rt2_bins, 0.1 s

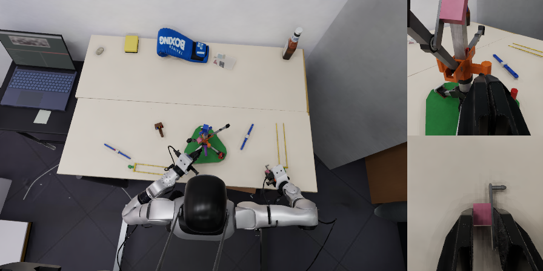R 202 -290 12, 61 37 -70, 51 -86 -1, 18. L 246 32 149, 75 -66 -10, -66 -75 0, 0. Camera -13 14 1079, 33 1 -94, 6 -100 1

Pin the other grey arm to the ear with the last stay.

0 128 127 132 127 128 128 255 128 128 128 128 128 128 255
